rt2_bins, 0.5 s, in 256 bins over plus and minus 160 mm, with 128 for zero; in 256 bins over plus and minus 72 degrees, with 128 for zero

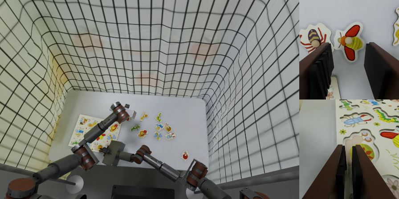R 312 267 30, 23 83 -51, 96 -27 -1, 6. L 552 134 72, 25 -9 -96, -28 -96 2, 30. Camera 49 -38 1311, 45 2 -89, 6 -100 1

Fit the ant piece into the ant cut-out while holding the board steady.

0 128 128 128 128 128 128 242 143 44 114 129 130 93 127
